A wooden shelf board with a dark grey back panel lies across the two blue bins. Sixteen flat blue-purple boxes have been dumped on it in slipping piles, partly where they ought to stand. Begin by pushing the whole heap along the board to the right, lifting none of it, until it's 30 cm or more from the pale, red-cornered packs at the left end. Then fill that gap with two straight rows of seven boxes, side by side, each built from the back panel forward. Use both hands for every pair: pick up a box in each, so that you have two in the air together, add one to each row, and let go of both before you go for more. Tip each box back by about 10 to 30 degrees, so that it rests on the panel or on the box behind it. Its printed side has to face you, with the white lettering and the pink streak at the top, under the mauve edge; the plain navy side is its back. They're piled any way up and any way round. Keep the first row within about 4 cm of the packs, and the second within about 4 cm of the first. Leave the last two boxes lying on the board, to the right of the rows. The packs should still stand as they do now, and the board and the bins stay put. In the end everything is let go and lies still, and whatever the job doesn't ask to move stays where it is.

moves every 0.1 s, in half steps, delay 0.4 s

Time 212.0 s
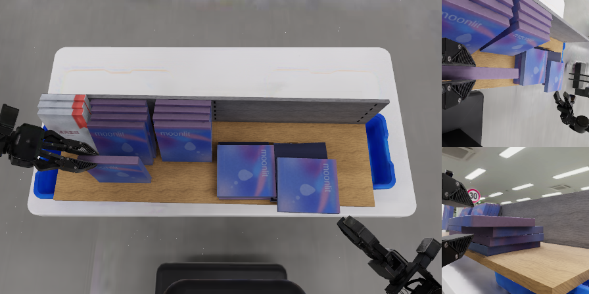C573 R575711269433499574500600501038e629627211 L426684302582557491497489401018e369621227

R482496522
R483496521
R481498520
R480496524
R488496516
R489496512
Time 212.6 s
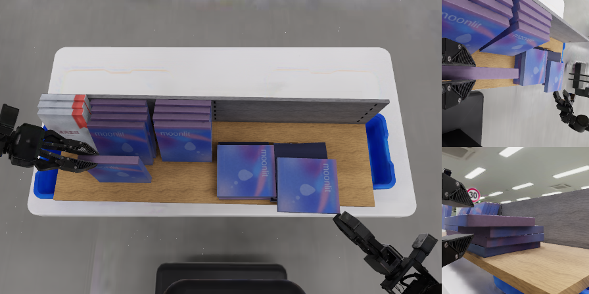C573 R572711273433500574500600500038e628628212 L426684302582557491497489401018e369621227

R489498512
R486498515
R486498515
R486498515
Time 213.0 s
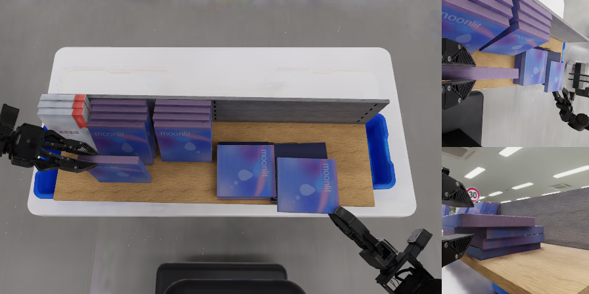C573 R570711276433500574500600500038e628628213 L426684302582557491497489401018e369621227

R491498512
R494496509
R497498505
R497498503
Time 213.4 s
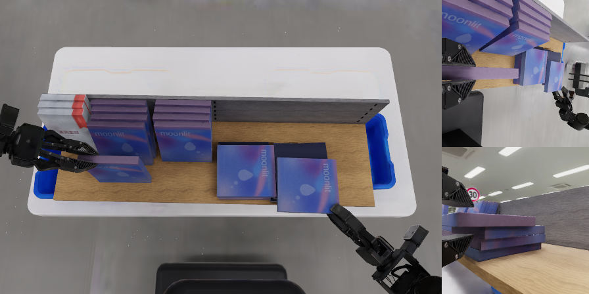C573 R568711278433500574500600500038e628629213 L426684302582557491497489401018e369621227

R497498503
R497498503
hold
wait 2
R500500500500498500462
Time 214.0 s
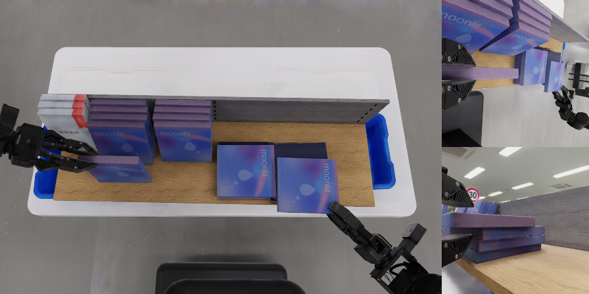C573 R567711279433499574500600501038e628629214 L426684302582557491497489401018e369621227

R500500500500498500462
R502500500500500500472
R500500500500500500482
R500500500500500500482
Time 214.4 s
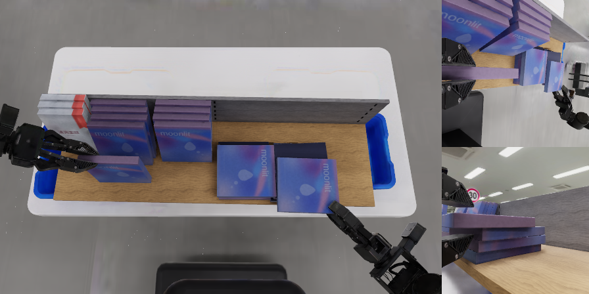C573 R567710279432499573500600501028e628629214 L426684302582557491497489401018e369621227

R500500500500500500482
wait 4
R492474500500498498490
R483450502503496497490
R463444508510490492490
R443454513515484487490
R456468510513488491490
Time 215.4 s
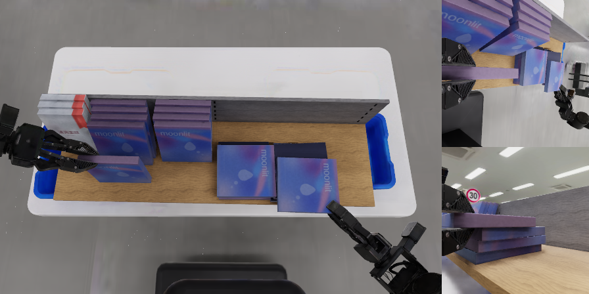C573 R566708279431500573501600500018e628627213 L426684302582557491497489401018e369621227

R456474512513488489490
R444478511516484485490
R439472514517486490490
R437474514515486487490
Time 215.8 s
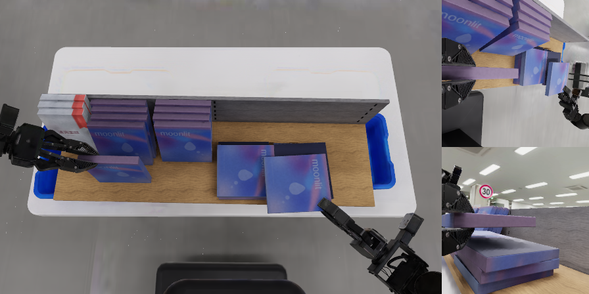C573 R556701280425501566509599509018e629624212 L426684302582557491497489401018e369621227

R431474512516482485490
R439472514515484489490
R437474514515484487490
R431476512518480484490
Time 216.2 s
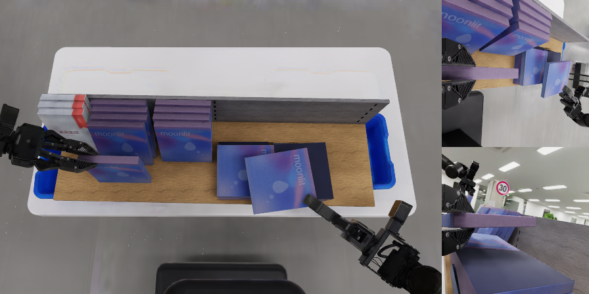C573 R544698282418504557519596520018e629624213 L426684302582557491497489401018e369621227

R444474511517482490490
R445476516517482488490
R435480515519478480490
R454476514515486489490
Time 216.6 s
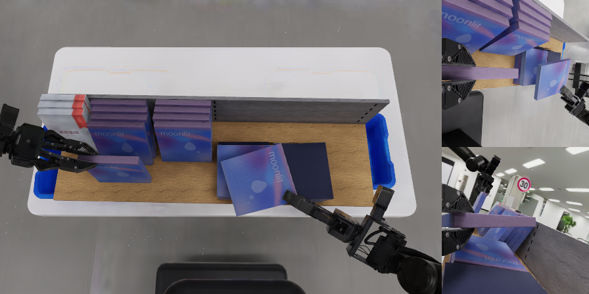C573 R532694284412507547525591533018e629625216 L426684302582557491497489401018e369621227

R460478513515486489490
R450488513519478482490
R436474520525474481490
R439476522524476479490
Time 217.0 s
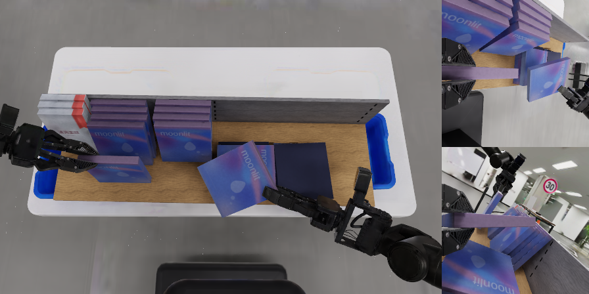C573 R522691287408512539530584545018e628627220 L426684302582557491497489401018e369621227

R440478519524476479490e485522536
R440476519525474479490e482524539
R440478519523476481490
R440478519523476481490
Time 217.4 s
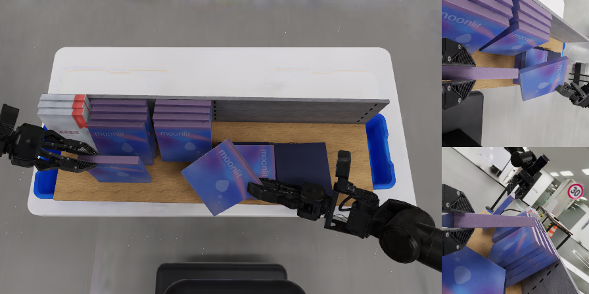C573 R510690289406524524534570563018e626630227 L426684302582557491497489401018e369621227

R446480520524474479490
R452482521524474479490
R459486525524476479490
R466490523524476479490
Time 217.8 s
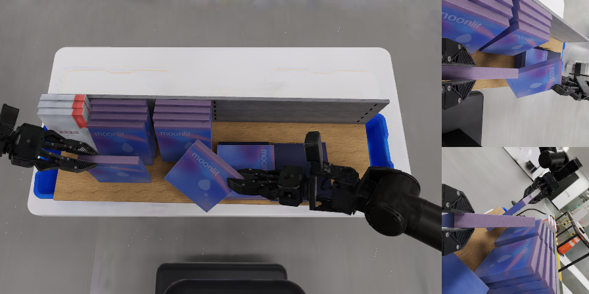C573 R499688292407536511531554578018e621633237 L426684302582557491497489401018e369621227

R472492522524476479490
R473492520524476479490
R483494512513486489490
R486496509511486490490
